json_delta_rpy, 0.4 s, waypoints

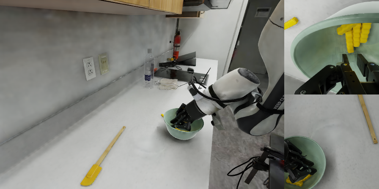R 567 62 42, 59 8 -81, -50 82 -28, 21. Camera 362 540 456, 56 -68 -47, -77 -64 1

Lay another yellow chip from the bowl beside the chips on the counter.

{"arm": {"position": {"x": 2.9, "y": -1.1, "z": -7.7}, "rotation": {"roll": 0.2, "pitch": 0.1, "yaw": -0.2}, "grip": 0.25}}
